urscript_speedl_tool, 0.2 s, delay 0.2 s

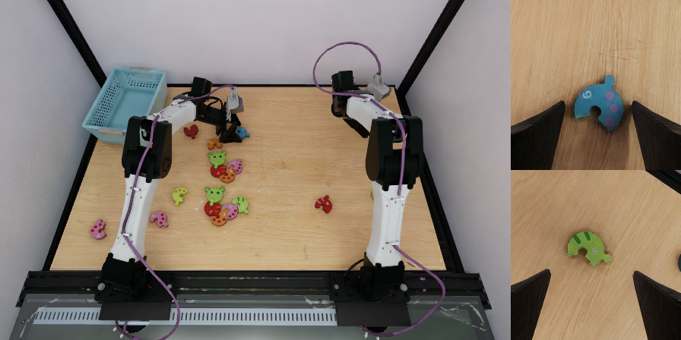R 368 781 641, 72 58 37, 49 -6 -87, 89. L -54 830 642, 86 50 8, 9 0 -100, 72. Camera 849, 0 86 50, 100 0 0

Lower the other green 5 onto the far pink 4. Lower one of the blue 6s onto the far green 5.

speedl(in_tool([0.008, -0.004, 0.023, -0.06, 0.06, 0.11]), a=5) # right
rq_move(0) # right
speedl(in_tool([0.000, 0.000, 0.000, 0.00, 0.00, 0.00]), a=5) # left
rq_move(46) # left
